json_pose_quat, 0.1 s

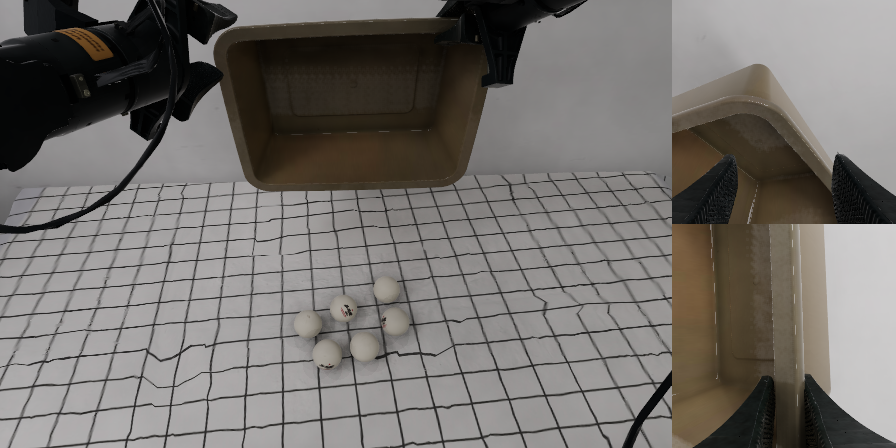R 460 -104 367, 71 38 -59, 63 0 77, 13. L 399 126 384, 89 -38 -25, 5 -46 89, 50. Camera 13 11 546, 69 2 -73, -1 -100 -3
{"right": {"position": [0.460, -0.104, 0.367], "rotation": [0.172, 0.567, 0.687, 0.420], "gripper": 0.013}, "left": {"position": [0.399, 0.126, 0.384], "rotation": [0.431, 0.733, 0.293, 0.437], "gripper": 0.050}}

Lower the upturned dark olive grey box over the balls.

{"right": {"position": [0.462, -0.105, 0.353], "rotation": [0.172, 0.566, 0.685, 0.426], "gripper": 0.000}, "left": {"position": [0.413, 0.116, 0.386], "rotation": [0.444, 0.730, 0.411, 0.317]}}
